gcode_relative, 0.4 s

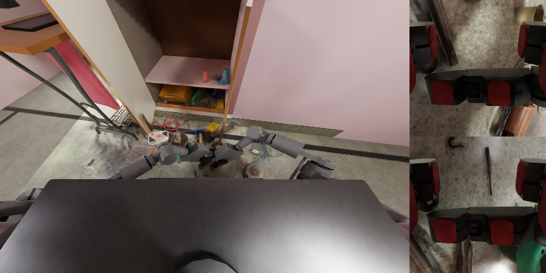R 407 -10 77, -19 64 -74, -14 73 67, 106. L 491 -78 79, 19 -66 -73, 9 -73 68, 106. Base. Camera 139 1 931, 54 0 -84, 0 -100 0

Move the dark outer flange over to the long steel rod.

T1 G91 G1 X0.0 Y0.0 Z0.0 A0.0 B0.0 C0.0 S105.7
T2 G91 G1 X0.7 Y-0.2 Z1.1 A0.2 B-0.3 C0.0 S106.0
M100 (base) 2.9 -16.7 0.0
